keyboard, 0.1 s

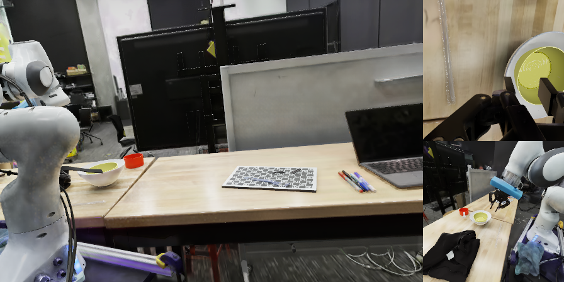R -505 185 915, -3 94 33, 0 -33 94, 32. Camera 375, -3 23 97, 99 11 0

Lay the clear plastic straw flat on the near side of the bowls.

> s1 x1
